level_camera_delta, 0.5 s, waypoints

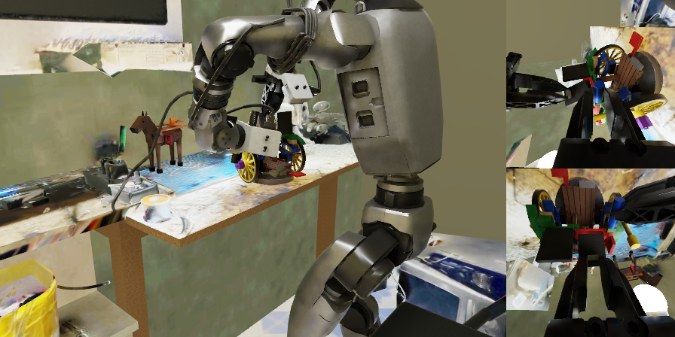R 34 142 906, -25 92 30, -83 -4 -56, 14. L 23 194 858, 56 23 79, -18 97 -16, 12. Camera 302, 0 29 96, 100 0 0

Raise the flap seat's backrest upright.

R500501500500500499515 L500500500500500500494
